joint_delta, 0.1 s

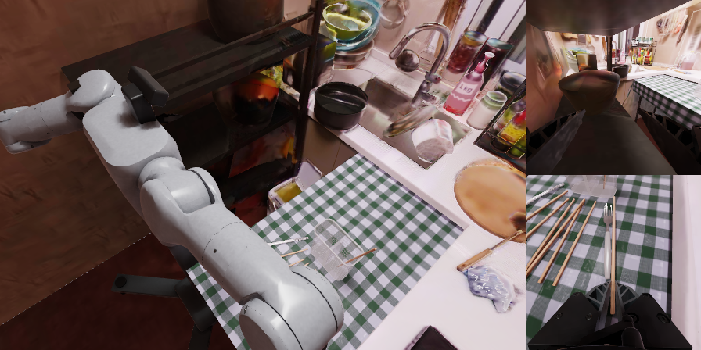R joints -108 14 7 -95 85 -43 9, 79 -505 38, 48 12 -87, 23 -97 -1, 5. L joints 160 -58 -135 -108 -50 -14 -45, 250 406 210, 90 -36 -26, -37 -93 0, 83. Camera -65 -520 966, 39 48 -79, 78 -63 0

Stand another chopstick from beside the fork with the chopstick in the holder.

R497551487462511487510495 L500500500500500500500501
